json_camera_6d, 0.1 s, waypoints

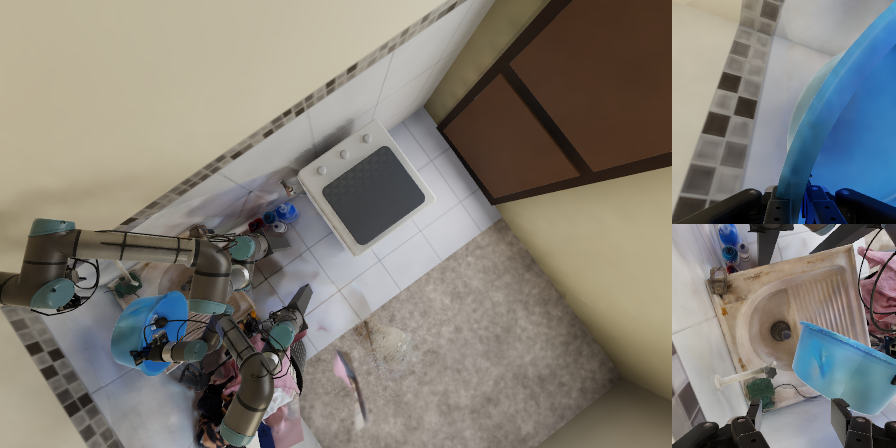R -859 221 892, -12 26 96, 36 91 -20, 62. L -841 536 1097, -97 13 21, 18 -21 96, 9. Camera 1495, 1 -6 -100
{"right": {"position": [-0.859, 0.221, 0.892], "rotation": [0.925, -0.319, 0.207, 0.359, 0.911, -0.203], "gripper": 0.062}, "left": {"position": [-0.841, 0.536, 1.097], "rotation": [-0.165, -0.969, -0.184, 0.182, -0.213, 0.960], "gripper": 0.009}}

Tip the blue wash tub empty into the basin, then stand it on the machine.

{"right": {"position": [-0.859, 0.221, 0.892], "rotation": [0.927, -0.311, 0.212, 0.353, 0.913, -0.204], "gripper": 0.063}, "left": {"position": [-0.814, 0.550, 1.087], "rotation": [-0.135, -0.969, -0.209, 0.122, -0.226, 0.966], "gripper": 0.000}}
